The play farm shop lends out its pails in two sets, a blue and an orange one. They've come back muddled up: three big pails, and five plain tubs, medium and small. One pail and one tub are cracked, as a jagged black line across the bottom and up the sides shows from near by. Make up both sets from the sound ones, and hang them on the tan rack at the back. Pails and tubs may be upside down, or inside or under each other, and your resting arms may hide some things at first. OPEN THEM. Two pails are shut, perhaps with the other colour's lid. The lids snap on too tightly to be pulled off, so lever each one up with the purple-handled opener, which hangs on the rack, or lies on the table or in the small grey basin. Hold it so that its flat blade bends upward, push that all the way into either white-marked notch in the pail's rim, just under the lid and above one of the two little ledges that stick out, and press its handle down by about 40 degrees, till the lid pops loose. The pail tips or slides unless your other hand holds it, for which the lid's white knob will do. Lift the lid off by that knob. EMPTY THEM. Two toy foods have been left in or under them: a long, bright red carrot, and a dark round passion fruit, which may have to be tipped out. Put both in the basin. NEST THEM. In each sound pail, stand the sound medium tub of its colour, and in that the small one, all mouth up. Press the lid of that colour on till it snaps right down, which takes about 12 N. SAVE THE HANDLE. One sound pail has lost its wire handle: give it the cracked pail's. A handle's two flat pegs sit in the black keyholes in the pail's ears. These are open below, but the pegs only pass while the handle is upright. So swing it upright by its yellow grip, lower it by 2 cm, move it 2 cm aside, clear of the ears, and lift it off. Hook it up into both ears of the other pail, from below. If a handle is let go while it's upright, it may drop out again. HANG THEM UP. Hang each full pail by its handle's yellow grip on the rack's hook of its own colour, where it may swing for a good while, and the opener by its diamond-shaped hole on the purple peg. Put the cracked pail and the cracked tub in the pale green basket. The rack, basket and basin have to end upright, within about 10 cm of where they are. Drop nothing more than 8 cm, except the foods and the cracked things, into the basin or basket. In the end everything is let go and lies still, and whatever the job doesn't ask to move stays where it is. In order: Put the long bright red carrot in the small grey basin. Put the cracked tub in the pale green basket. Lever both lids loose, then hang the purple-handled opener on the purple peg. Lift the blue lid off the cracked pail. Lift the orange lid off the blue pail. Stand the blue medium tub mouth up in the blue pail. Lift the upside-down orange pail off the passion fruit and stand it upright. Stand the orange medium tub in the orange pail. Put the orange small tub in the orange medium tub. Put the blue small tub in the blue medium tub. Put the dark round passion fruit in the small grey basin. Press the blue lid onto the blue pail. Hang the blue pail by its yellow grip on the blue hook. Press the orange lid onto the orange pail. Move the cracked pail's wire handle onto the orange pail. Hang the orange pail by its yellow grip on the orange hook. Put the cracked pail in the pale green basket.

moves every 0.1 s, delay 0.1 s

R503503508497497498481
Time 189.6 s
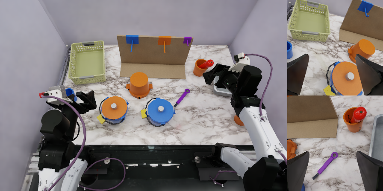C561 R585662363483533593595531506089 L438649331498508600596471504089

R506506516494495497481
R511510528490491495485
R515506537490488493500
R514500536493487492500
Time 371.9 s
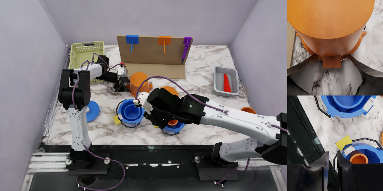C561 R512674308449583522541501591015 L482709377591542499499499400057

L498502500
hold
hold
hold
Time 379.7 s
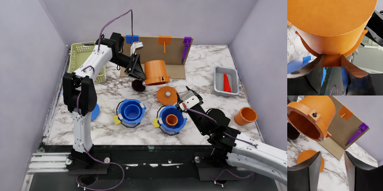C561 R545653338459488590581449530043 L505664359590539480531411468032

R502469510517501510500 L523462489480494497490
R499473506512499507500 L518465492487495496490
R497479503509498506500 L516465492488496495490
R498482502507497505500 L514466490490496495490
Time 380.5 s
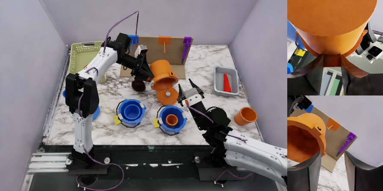C561 R545649343461477589583450523043 L512659356591534477536407502032

R498487501504498504500 L510467490494498495490
R498486501504498504500 L510468489495499495490
R497486500504498504500 L509467491497499494490
R497486499503498504500 L507469491498500494490
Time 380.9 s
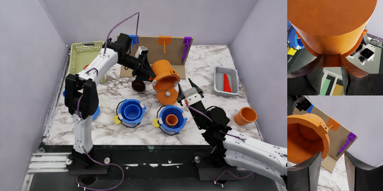C561 R545649344461477589583449523043 L514658355592533476536408513032

R498486499503498504500 L505471492501500494490
R498486499503498504500 L504472493503501494490
R498486499503498504500 L504473493505501494490
R499487499503499504500 L504473492506502494490
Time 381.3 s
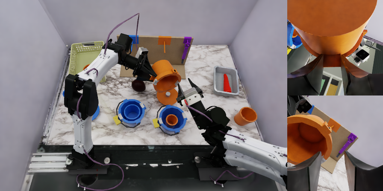C561 R544648343460476589583450523043 L514657355592532477536409518032

R499489499502499504500 L503474492506502494490
R500492499502500503500 L503475493506502494490
R500496500 L502482495504502496490
L501492499502501498490
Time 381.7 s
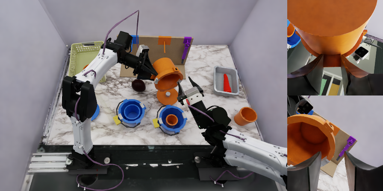C561 R544645343461472588585452523043 L515650352593528477531406513032

L501501502
R500502500 L501504504
R500502500 L501504504
R500502500 L501504504
R500502500 L501505503
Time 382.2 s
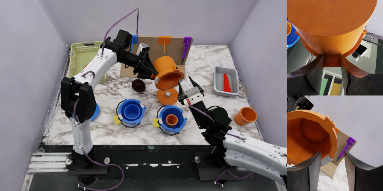C561 R544645343461472588585452523043 L515649352593527476531406512032

R500502500 L500506503
R500502500 L500507503
R500502500 L500507502
R500502500 L500507502
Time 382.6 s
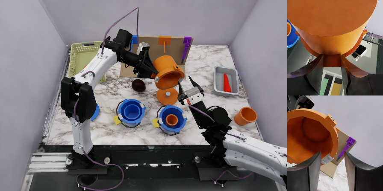C561 R544645343461472588585452523043 L515649352593527476531406512032

R500502500 L499505501
R500502500 L499503500
R500502500 L499502500
R500502501 L499502501
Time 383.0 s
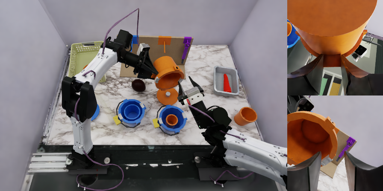C561 R544645343461472588585452523043 L515650352593527476531406513032

R500502501
R500502501
hold
hold
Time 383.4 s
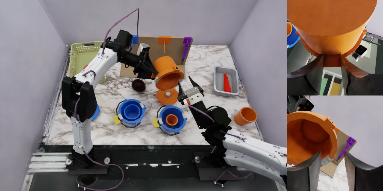C561 R544645343461472588585452523043 L515650352593527476531406513032

hold
R500501505
R499500511500500502500
R498499517
R497494520502500505500
R496488513503499506500
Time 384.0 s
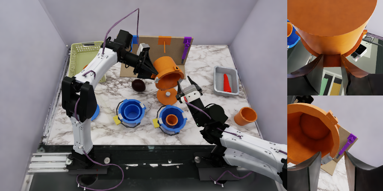C561 R544649348463477590584450522043 L515650352593528476531406513032

R496485511505498507500
R496484509505497506500
R498484508505498506500
R497487508504498505500
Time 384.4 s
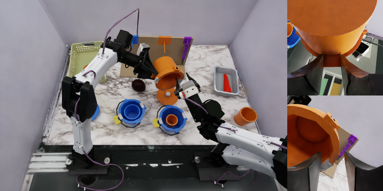C561 R543649352463475590585452522043 L515650353593528476532406513032

R497487506504497505500
R497488508503498504500
R498488507503498504500
R497488506503498504500
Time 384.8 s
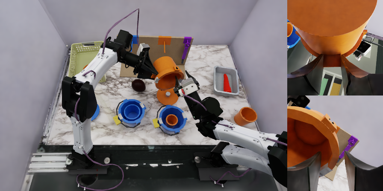C561 R543648354463475589585453522043 L515650353593528476532406513032

R497490506503498504500
R498490504503498503500
R499490502503498503500
R500489500503498503500
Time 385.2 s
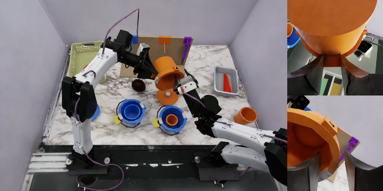C561 R542648356463475589585453522043 L515650353593528476532406513032

R500489500503498504500
R500489500503499504500
R501489500503499504500
R500490500503499503500
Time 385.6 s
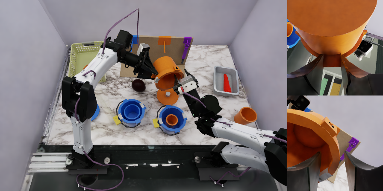C561 R542647356462473589586454522043 L515650353593528476532406513032

R500493500502499502500
R500497499
hold
hold
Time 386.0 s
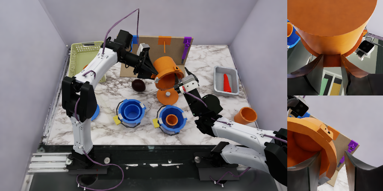C561 R542646356462471588586455522043 L515650353593528476532406513032

hold
hold
R501501500500500500460
R501501500500500500460
R501501500500500500468
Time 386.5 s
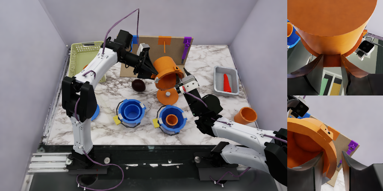C561 R542645356462471588586455522013 L515650353593528476532406513032

R501501500500501500488
R501501500500501500488
R501501500500501500488
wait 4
L500500500500500500525
L500500500500500500525
L500500500500500500524
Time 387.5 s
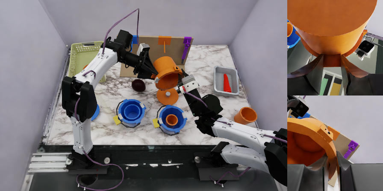C561 R542646356462471588586455522013 L515650352593528476532406513053

hold
hold
hold
hold
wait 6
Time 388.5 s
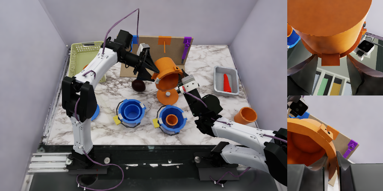C561 R542646356463471588587455522013 L515650353593528476532406513056

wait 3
R500500497 L495498501
R501500493 L489497502
R503500488 L479494505
R504497483 L471492507
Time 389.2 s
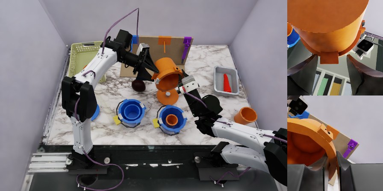C561 R542647355463472588586454522013 L514649353593528476532406512056

R509498481496502502490 L460497505501499505500
R514501483490506504490 L454503498501498510500
R513506490490506503490 L465505492500499510500
R515515495485508503490 L465511489502498514500
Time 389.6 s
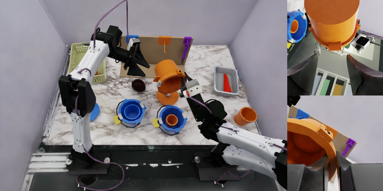C561 R545644349466471589589459520013 L502646357593532481534407510056

R517521499482509503490 L462516488504498518500
R516522499481509503490 L462516488505497519500
R519516496482509506490 L455515487506496521500
R520512496482510508490 L451512485507496522500
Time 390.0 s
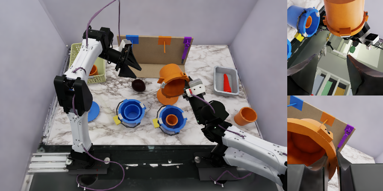C561 R551651348475484595591462518013 L492652357589544485546411509056

R519508496484509508490 L454510484507497521500
R521508496483510509490 L452511483508497522500
R522510496483510509490 L451514483507497523500
R522510495483510508490 L452514484506497522500
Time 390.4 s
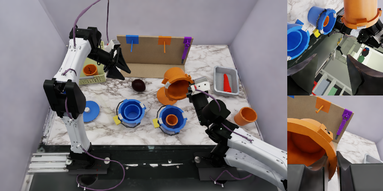C561 R555654347483497598594471515013 L480654355581559494559420506056

R525511495483511508490 L450514485506497523500
R526512494482512508490 L449515484506497523500
R525511494483512508490 L452515484505497522500
R526512493483512508490 L450515484506497523500
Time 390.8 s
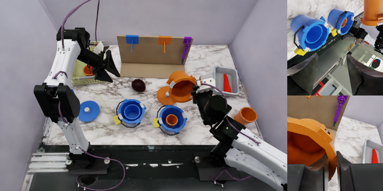C561 R562658346493511599597478510013 L466658354569572502572431505056

R527512492483512508490 L449514485506497523500
R526511492483511508490 L451514486506497523500
R525511491483511509490 L449514488507496523500
R523511491483510509490 L447515489508496524500
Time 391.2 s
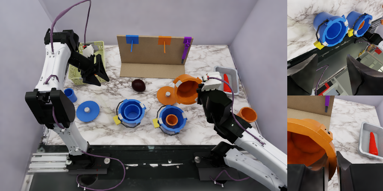C561 R570662345503525597599484501013 L453661351556583508582444506056

R521512490484509509490 L449514490507497523500
R521514490483509509490 L447514492508497524500
R520515489482509509490 L447514493508497524500
R518513490483509509490 L449515492507497523500
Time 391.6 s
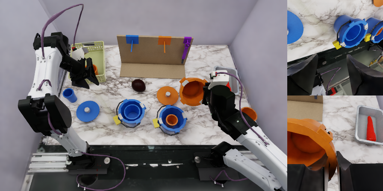C561 R577667343511540591599490492013 L440664349540590516590458508056

R518512489483509509490 L447513492508496524500
R519513488483509509490 L446513493508496525500
R518511488484509509490 L449511494508496524500
R518512488483509509490 L447511495508496525500
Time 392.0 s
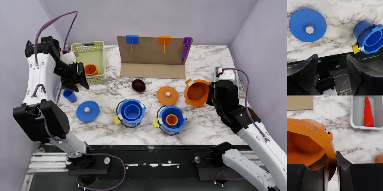C561 R584671341518554583598495482013 L427668347524594523596474510056

R517512488482509510490 L445511496508496526500
R515510489484508509490 L450510496507496524500
R517513487482509510490 L459507497507497521500
R518515486481510510490 L468504499506497518500
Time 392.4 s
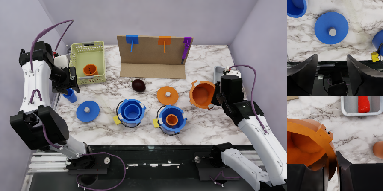C561 R589675340521565573597498474013 L417671346509596528598487513056

R521518485478512511490 L477501499504498514500
R522519485477513512490 L483499499503498511500
R518520484476513512490 L486499499502499508500
R516520483477513513490 L489500497501499507500
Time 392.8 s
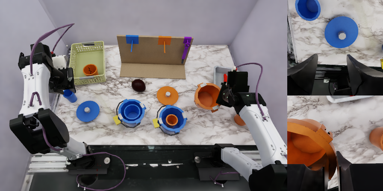C561 R599683338524581553592499460013 L412672347500595532599495513056

R510519484479512512490 L490500496501499506500
R506518484481511511490 L491500496501499506500
R500516486486508509490 L492499496500499505500
R497514488490505507490 L494498498500499504500
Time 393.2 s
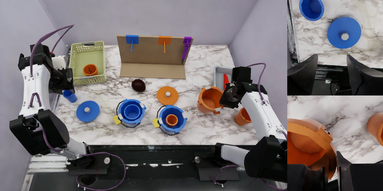C561 R603690336522591536587498451013 L411672346497595532599499514056

R496509489493503505490 L497499500
R496510489495503504490
R497512489495502503490
R497514488495502503490
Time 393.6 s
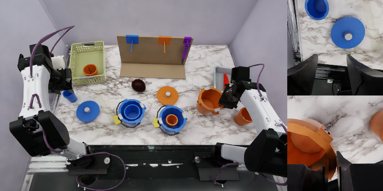C561 R602692336521591535587499450013 L409672346494594532599501514056

R497514487494502503490
R497511488494502503490
R497511489495502503490
R497512488495502503490
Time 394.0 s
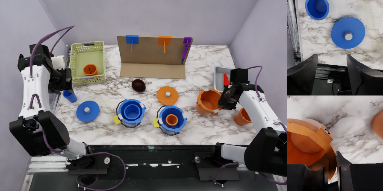C561 R602695336521592535587499450013 L409672346494594532599501514056

R497511488495502503490
R497508487494502503490
R497505489495502503490
R497504488495502503490
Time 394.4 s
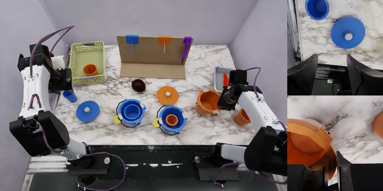C561 R602696336521591535587499450013 L409672346494594532599501514056

R497504488495502503490
R497504487494502503490
R497505487494502503490
R497504488494501503490
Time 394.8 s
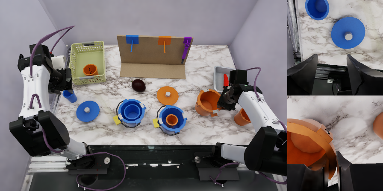C561 R602697336520592534586500449013 L409672346494594532599501514056

R498503490495501502490
R499502494497500501490
R499501497
hold
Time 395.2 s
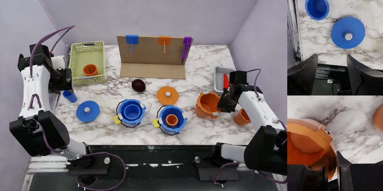C561 R602698333519594529585499448013 L409672346494594532599501514056

hold
hold
R500499501501500500520
R500499501501500500520
R500499501501500500518
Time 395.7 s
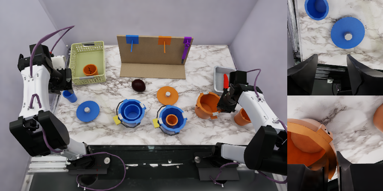C561 R601698333518594530586500448030 L410672346494594532599501514056

hold
hold
hold
hold
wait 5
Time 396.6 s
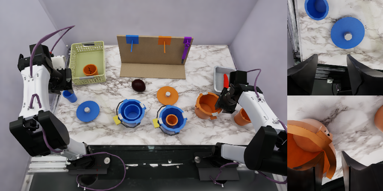C561 R601697333518594530586500448032 L410672346494594532599501514056

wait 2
R501496500
R501491499
R501482500
R501473500
R505462502500501499500
R510455501500503499500
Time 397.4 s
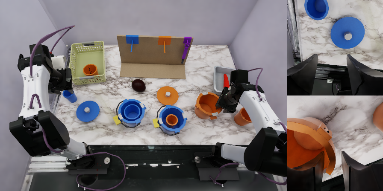C561 R602693334518593531585500448032 L410672346494594532599501514056

R524467498498506500500
R536482495497507500500
R541496493495507501500
R537506495494504502500
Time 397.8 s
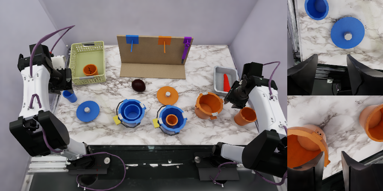C561 R612685333523593530579500438032 L410672346494594532599501514056

R531507500496501502500
R526506504498499502500
R523503507501499501500
R520501510
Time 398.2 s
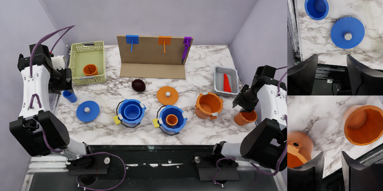C561 R620689330522595523575499434032 L410672346494594532599501514056

R515499511502498500500
R513498511
R511498511502498500500
R512499510
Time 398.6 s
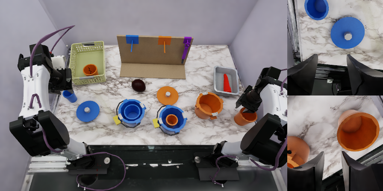C561 R624690331522595523574499433032 L410672346494594532599501514056

R512499509502499500500
R512499509
R511499509501499500500
R508498509
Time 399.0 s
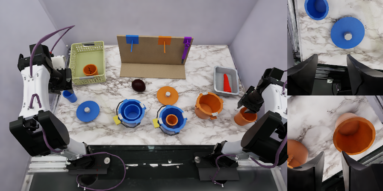C561 R627691331522595523573499432032 L410672346494594532599501514056

R506496510
R505495509502497499500
R504495509502497499500
R504495509
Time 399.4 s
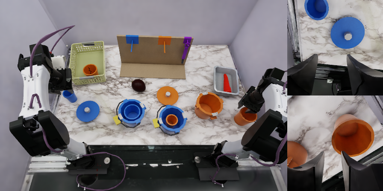C561 R627692331523595522573499431032 L410672346494594532599501514056

R504496508
R503496507
R502498505
R500499502
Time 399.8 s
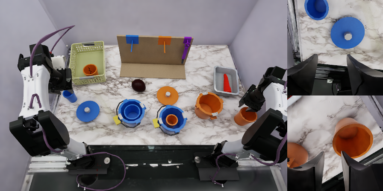C561 R628691333523594524574499433032 L410672346494594532599501514056

hold
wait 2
R501508500
R502515500499501501500
R502515500
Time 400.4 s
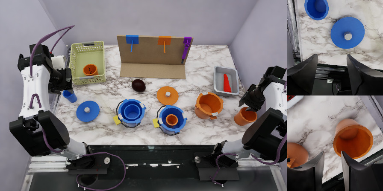C561 R629691334523594525574500433032 L410672346494594532599501514056

R501519497
R499521495
R498522494
R497522494
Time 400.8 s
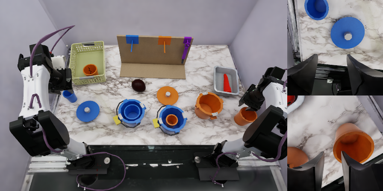C561 R630694334523594525574500433032 L410672346494594532599501514056

R498520494
R497516494
R497515494
R497516494
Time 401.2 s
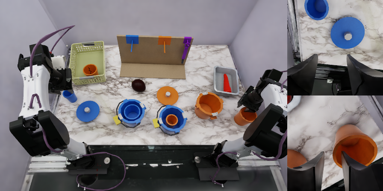C561 R630697335523594525574500433032 L410672346494594532599501514056

R497517493
R496515493
R496513493
R496510493
